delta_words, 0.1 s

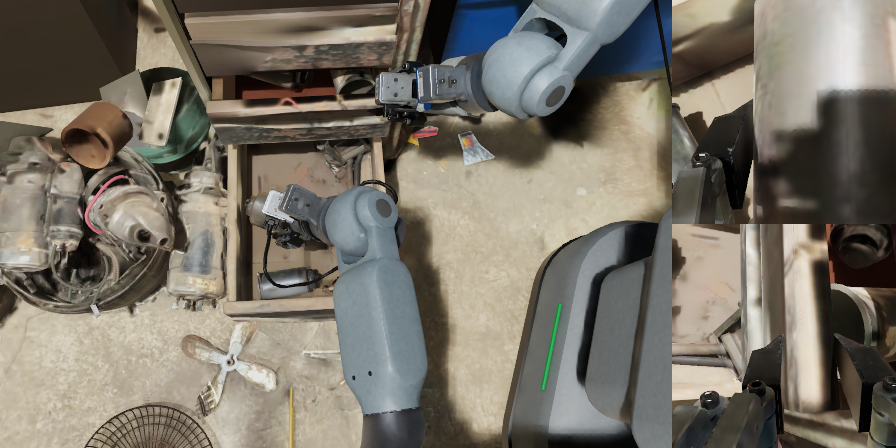R 54 761 424, -55 77 32, -4 -41 91, 27. L -110 931 274, -48 84 25, 33 -9 94, 58. Camera 1187, -1 96 27, 100 1 0

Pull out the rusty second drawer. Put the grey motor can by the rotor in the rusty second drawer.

R right 0 tipaway 0 close 8 L right 1 up 15 away 5 tipaway 1 cw 1 close 41
